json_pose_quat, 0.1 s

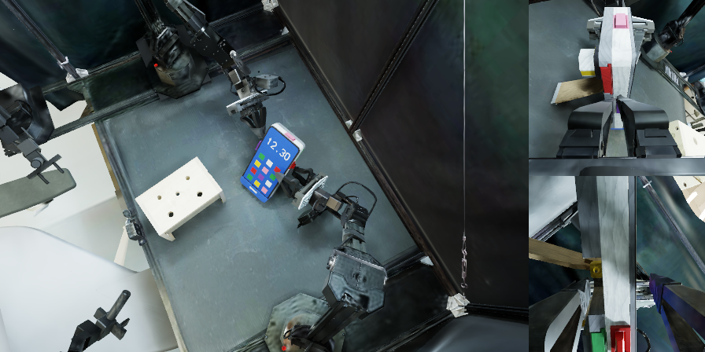R 142 -51 122, -47 86 -19, -75 -28 59, 44. L 132 67 154, 2 -91 -42, -75 -29 59, 0. Camera -40 -298 1037, 13 27 -95, 90 -44 0
{"right": {"position": [0.142, -0.051, 0.122], "rotation": [0.132, -0.503, 0.585, 0.622], "gripper": 0.044}, "left": {"position": [0.132, 0.067, 0.154], "rotation": [0.487, 0.769, -0.342, 0.231], "gripper": 0.000}}

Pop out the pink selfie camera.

{"right": {"position": [0.137, -0.053, 0.112], "rotation": [0.119, -0.505, 0.591, 0.618]}, "left": {"position": [0.136, 0.064, 0.158], "rotation": [0.490, 0.766, -0.341, 0.237]}}
